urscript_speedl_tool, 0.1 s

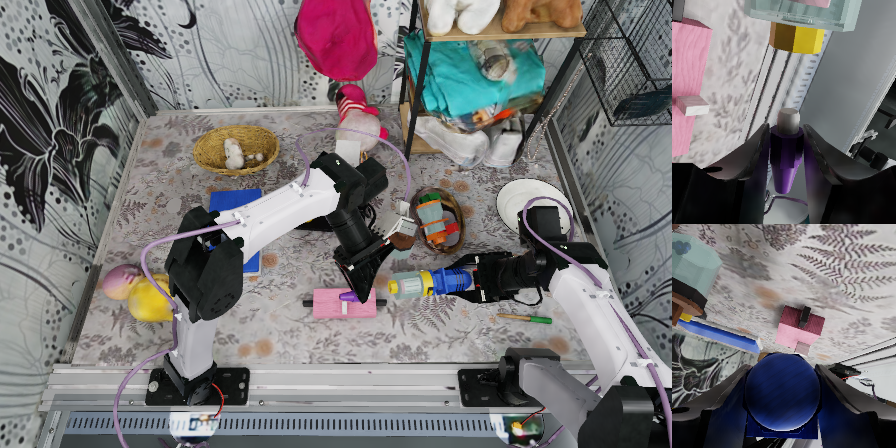R 207 748 299, -48 85 23, 8 31 -95, 42. L 27 711 266, 43 73 -54, 34 -68 -65, 22. Camera 852, -3 86 50, 100 3 0

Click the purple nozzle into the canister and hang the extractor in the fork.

speedl(in_tool([0.002, -0.001, -0.007, -0.06, 0.02, 0.00]), a=5) # right
rq_move(255) # right
speedl(in_tool([-0.002, -0.003, 0.006, 0.00, 0.00, 0.00]), a=5) # left
rq_move(255) # left
